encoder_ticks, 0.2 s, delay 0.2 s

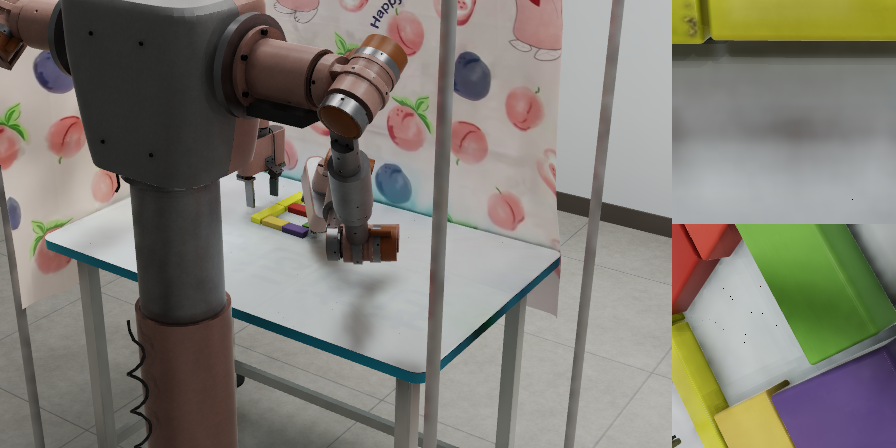R joints 122 -105 -116 -59 18 52 67, 514 89 43, 46 52 -72, -48 -53 -69, 78. L joints -129 -81 146 -69 -36 88 46, 555 258 36, 0 -1 -100, -100 3 0, 78. Camera -1244 -1203 1015, 75 52 -41, 57 -82 0
3439,854,724,1381,2258,2645,2808,78,578,1126,3705,1260,1633,3051,2575,78

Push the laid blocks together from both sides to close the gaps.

3439,854,724,1381,2258,2645,2808,78,592,1118,3693,1271,1649,3041,2585,78
